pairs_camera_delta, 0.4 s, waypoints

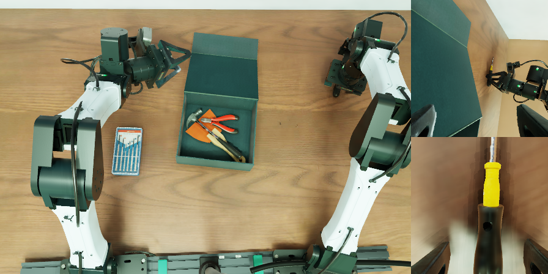R 388 -151 1007, 1 19 98, 94 32 -7, 55. L -65 -191 872, 81 -27 52, 40 -38 -83, 65. Camera 912, 3 -31 -95

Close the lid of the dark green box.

R: grip=+1 | L: position x=-19 y=+6 z=+51 rotation rx=-18.5 ry=+16.0 rz=-10.1 grip=+1
